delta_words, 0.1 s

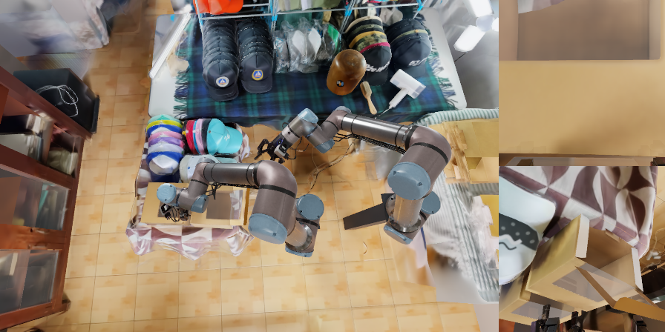R 47 1186 398, -66 57 -48, 59 1 -80, 57. L -303 1334 224, 7 100 -1, -5 0 -100, 87. Camera 1456, 0 95 31, 100 0 0

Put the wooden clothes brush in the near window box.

R tipaway 0 close 1 L left 1 down 9 tipaway 0 open 1
